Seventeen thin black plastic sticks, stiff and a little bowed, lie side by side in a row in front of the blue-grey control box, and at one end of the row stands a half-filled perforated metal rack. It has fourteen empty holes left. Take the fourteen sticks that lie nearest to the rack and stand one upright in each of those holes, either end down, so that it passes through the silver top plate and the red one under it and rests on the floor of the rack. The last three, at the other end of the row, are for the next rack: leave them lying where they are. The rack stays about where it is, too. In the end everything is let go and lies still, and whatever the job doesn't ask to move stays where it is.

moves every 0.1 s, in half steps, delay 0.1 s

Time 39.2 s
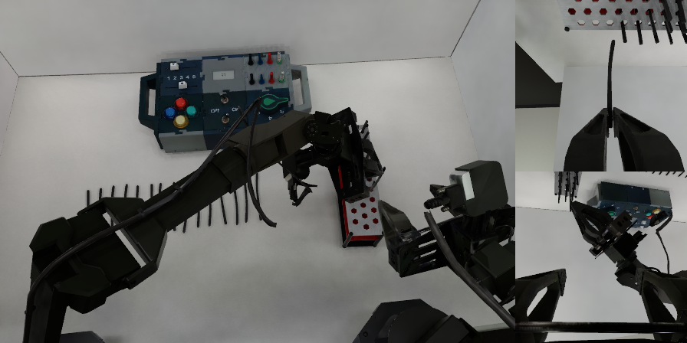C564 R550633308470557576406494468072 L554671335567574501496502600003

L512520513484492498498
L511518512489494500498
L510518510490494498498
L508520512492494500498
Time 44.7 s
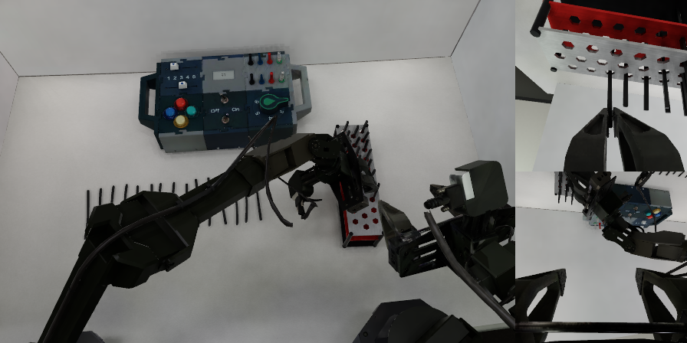C564 R550633308470557576406494468072 L556696338568574497490513599003

L499520499
L499514499
L499514499
L499516499
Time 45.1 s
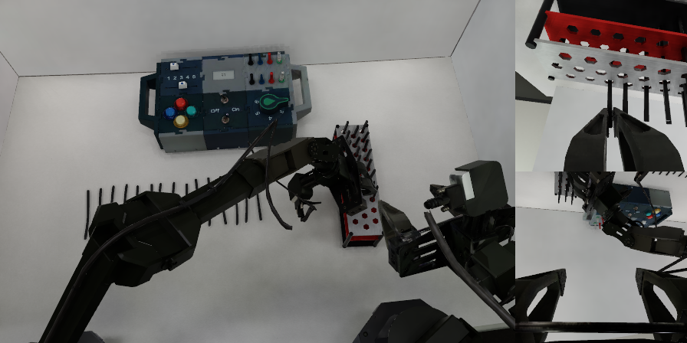C564 R550633308470557576406494468072 L556698338568574497490513599003

L499518499
L499514499
L499508499
hold
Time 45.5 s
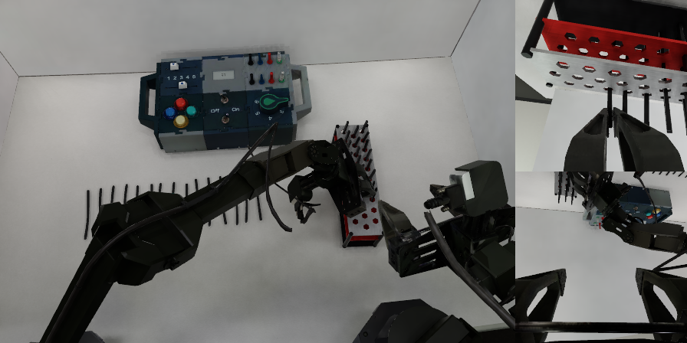C564 R550633308470557576406494468072 L556700338568574497490513599003

L499504499
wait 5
L500500500499500501514
L500498500499500501507
hold
L501496501
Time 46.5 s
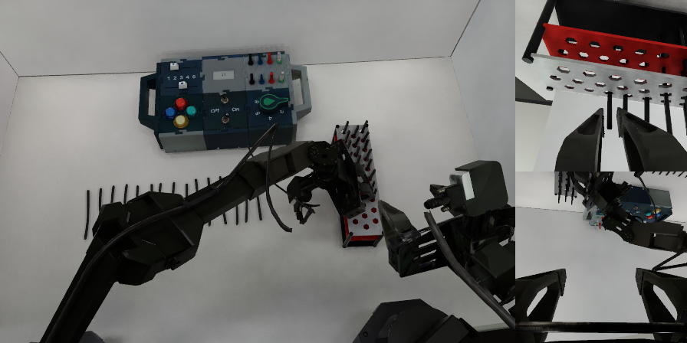C564 R550633308470557576406494468072 L556701338567574497490513599009

L493486501501500499505
L484480501504502499505
L468478498516508499500
L455470499526510498500
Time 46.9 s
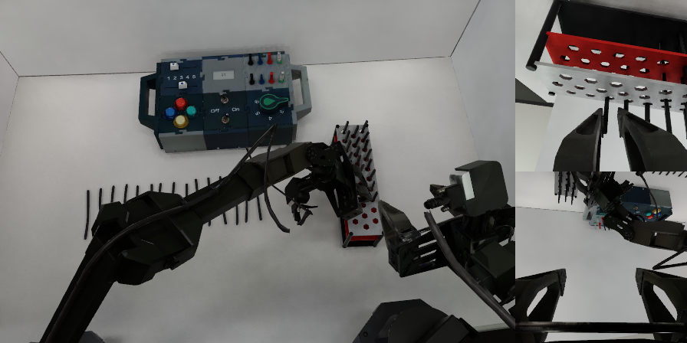C564 R550633308470557576406494468072 L553702337566575497493511599013

L449478499537514498500
L446492496541516500500
L445502489542516504500
L441508487542514507500
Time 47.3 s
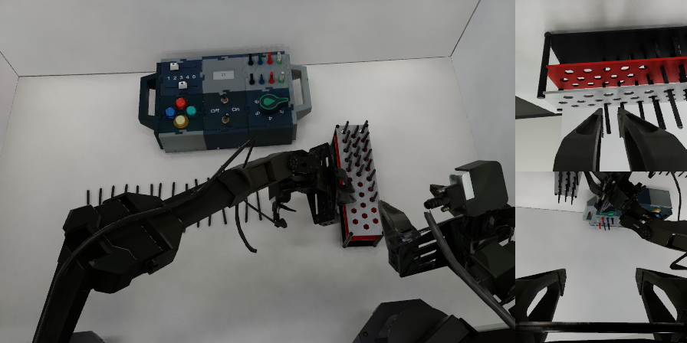C564 R550633308470557576406494468072 L544703336566575507504488599013

L441514482542514512500
L441518479541514514500
L445518477541516517500
L448520475539518518500
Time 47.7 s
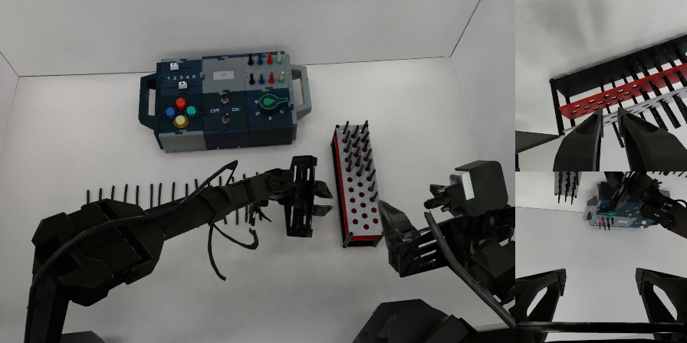C564 R550633308470557576406494468072 L533707335561577520514465592013

L451518478539518521500
L451520478536518524500
L454518480536518526500
L454514483536518526500
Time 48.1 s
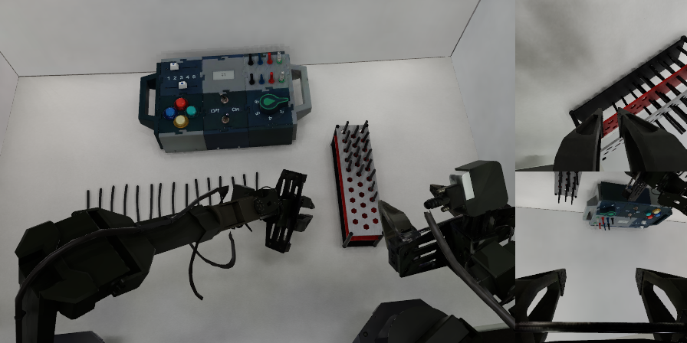C564 R550633308470557576406494468072 L525712332553579531529449581013

L456512486536520529500
L456510489536520532500
L458508493535520533500
L459506495529514533500
